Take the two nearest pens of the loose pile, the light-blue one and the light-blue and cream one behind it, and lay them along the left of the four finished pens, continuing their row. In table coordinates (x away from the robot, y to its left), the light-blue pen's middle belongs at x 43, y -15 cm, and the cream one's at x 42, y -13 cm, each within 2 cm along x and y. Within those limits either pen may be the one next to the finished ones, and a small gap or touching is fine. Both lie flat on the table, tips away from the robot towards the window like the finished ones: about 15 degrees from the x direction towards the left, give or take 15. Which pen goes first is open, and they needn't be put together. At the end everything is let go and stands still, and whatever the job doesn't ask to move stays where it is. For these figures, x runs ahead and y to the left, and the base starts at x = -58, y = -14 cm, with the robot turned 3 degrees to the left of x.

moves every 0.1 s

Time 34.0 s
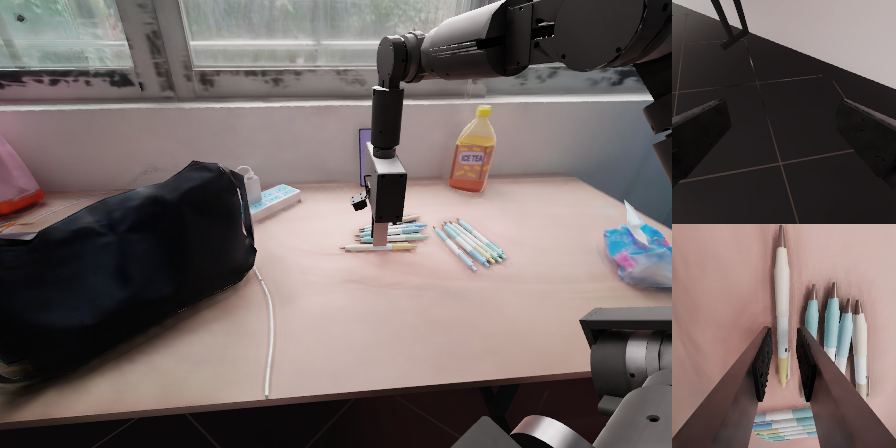C531 R521590378501600500497500600019e553500320 L346689279457567560582500558086e414638175 E465532

hold
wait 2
R500501499500499501500
R500502499
R500502499
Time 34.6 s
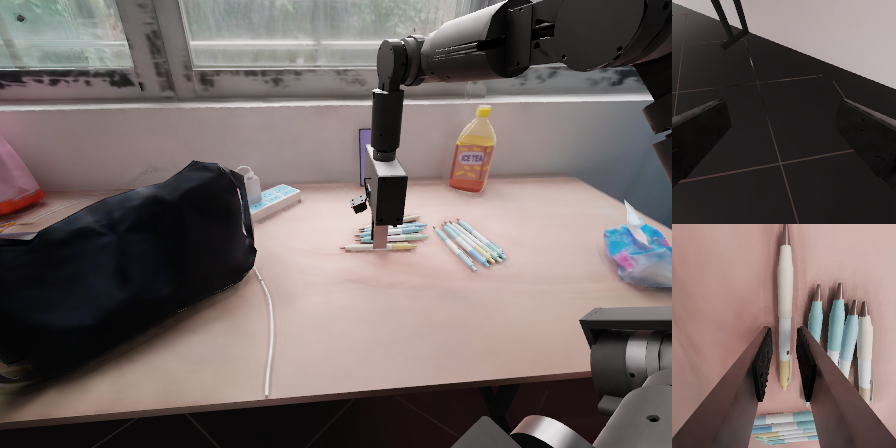C531 R521591377501600499496501600019e553500320 L346689279457567560582500558086e414638175 E465532

R500502499
R500502499
R500502499
R500503500
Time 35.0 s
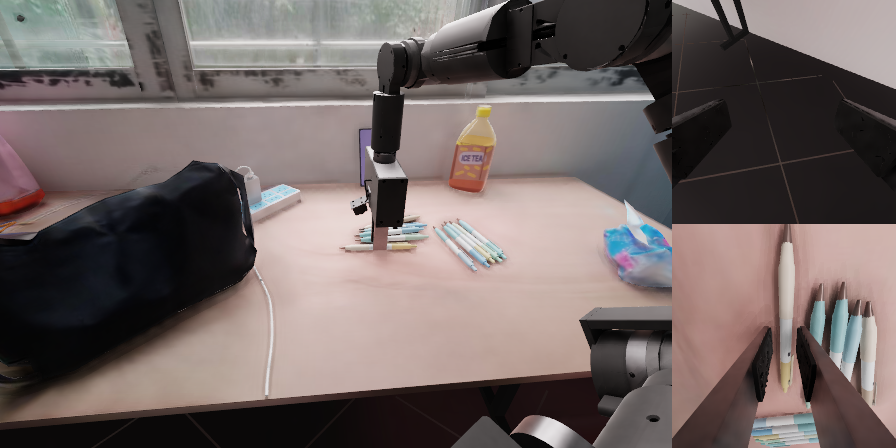C531 R522591377501600499496501600019e553500320 L346689279457567560582500558086e414638175 E465532

R500503500
R500503500
R500503500
R500503499
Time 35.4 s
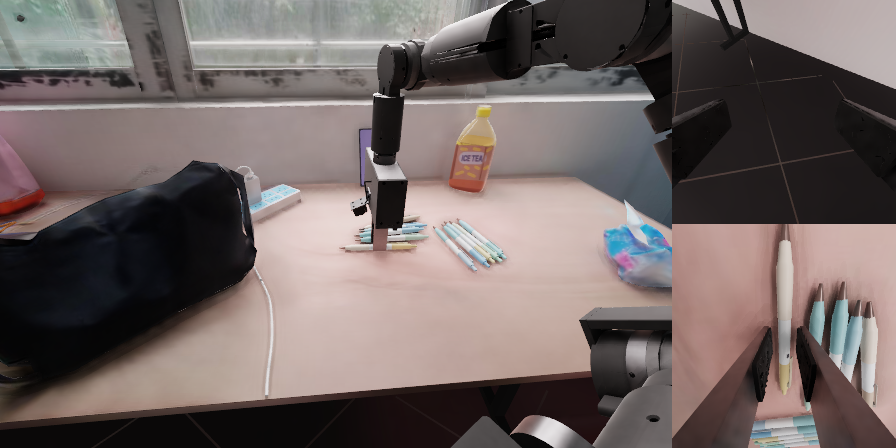C531 R522592377501600500496500600019e553500320 L346689279457567560582500558086e414638175 E465532

R500503499
R500503500
R500503500
R500503500
